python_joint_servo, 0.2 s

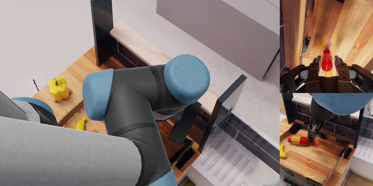R joints -210 -100 150 -125 -77 41, 279 57 53, -10 32 -94, -96 -29 1, 30. Camera 35 -192 852, 34 32 -89, 69 -72 0
arm.servo_j([-3.670, -1.746, 2.618, -2.179, -1.341, 0.719])
arm.gripper.move(0.030)

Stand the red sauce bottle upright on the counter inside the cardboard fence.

arm.servo_j([-3.675, -1.740, 2.613, -2.176, -1.337, 0.715])
